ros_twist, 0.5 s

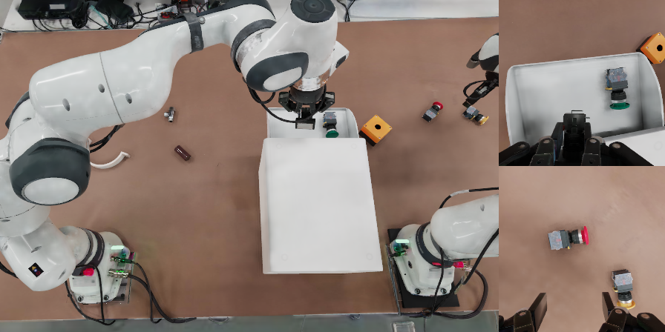R 467 -752 160, -2 -2 -100, 59 -81 1, 62. L 312 -133 352, 6 -13 -99, -12 -99 12, 23. Camera -95 12 1038, 36 1 -93, -2 -100 -2

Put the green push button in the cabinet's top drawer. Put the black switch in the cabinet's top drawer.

right_twist: {linear: {x: 0.025, y: -0.112, z: -0.039}, angular: {x: 0.01, y: 0.00, z: 0.15}}
right_gripper: {position: 0.062}
left_twist: {linear: {x: 0.001, y: -0.019, z: -0.094}, angular: {x: -0.01, y: 0.00, z: 0.07}}
left_gripper: {position: 0.000}
